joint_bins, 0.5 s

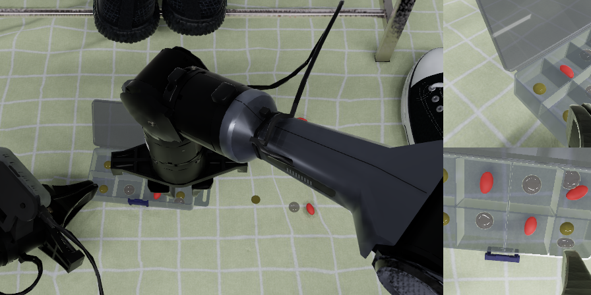R joints 51 123 -94 -1 66 51, 270 26 53, -2 -2 -100, 1 -100 2, 20. L joints -6 112 -10 40 -70 5, 269 145 31, 61 -65 -45, -72 -69 1, 0. Camera 12 -1 714, 42 -3 -91, -1 -100 2

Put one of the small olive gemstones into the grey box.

110 102 174 129 109 42 61 128 128 128 128 128 128 0
